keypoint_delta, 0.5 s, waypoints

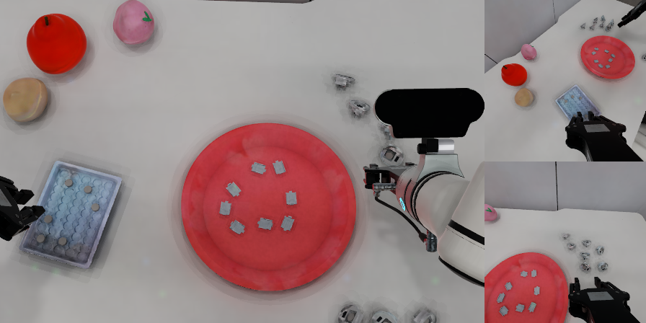R 195 702 261, 4 89 46, 100 -5 2, 40. L -255 660 202, 30 93 24, 62 0 -78, 19. Camera 780, 0 93 36, 100 0 0

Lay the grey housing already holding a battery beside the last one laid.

R479519532562495516542496466 L500500500503500497497500504
